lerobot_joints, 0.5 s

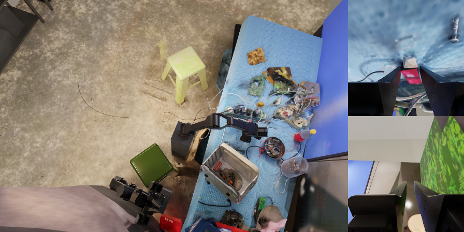R joints 1 4 51 -1 1 0, 46 -229 521, 69 0 73, 1 -100 -1, 13. L joints 18 120 81 -36 -24 119, 393 434 11, 9 45 -89, -99 14 -4, 32. Camera 72 -128 1578, -11 27 -96, 92 38 0
{"right_j1.pos": 0.5, "right_j2.pos": 3.7, "right_j3.pos": 50.9, "right_j4.pos": -0.7, "right_j5.pos": 0.5, "right_j6.pos": 0.3, "right_grip.pos": 15, "left_j1.pos": 18.3, "left_j2.pos": 120.2, "left_j3.pos": 80.5, "left_j4.pos": -35.8, "left_j5.pos": -23.8, "left_j6.pos": 118.8, "left_grip.pos": 38}

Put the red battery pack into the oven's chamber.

{"right_j1.pos": 0.5, "right_j2.pos": 3.7, "right_j3.pos": 50.9, "right_j4.pos": -0.7, "right_j5.pos": 0.5, "right_j6.pos": 0.3, "right_grip.pos": 17, "left_j1.pos": 16.2, "left_j2.pos": 118.9, "left_j3.pos": 79.8, "left_j4.pos": -37.4, "left_j5.pos": -24.1, "left_j6.pos": 116.7, "left_grip.pos": 0}
